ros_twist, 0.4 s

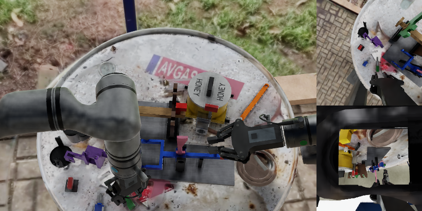R 349 -70 126, -5 94 -34, -100 -4 3, 16. L 255 97 64, -10 0 -100, 59 -81 -6, 29. Camera 12 29 846, 51 2 -86, 4 -100 0

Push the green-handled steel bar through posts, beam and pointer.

right_twist: {linear: {x: 0.000, y: 0.001, z: -0.001}, angular: {x: 0.00, y: 0.00, z: 0.00}}
right_gripper: {position: 0.016}
left_twist: {linear: {x: 0.000, y: 0.008, z: -0.097}, angular: {x: -0.02, y: -0.01, z: 0.02}}
left_gripper: {position: 0.030}
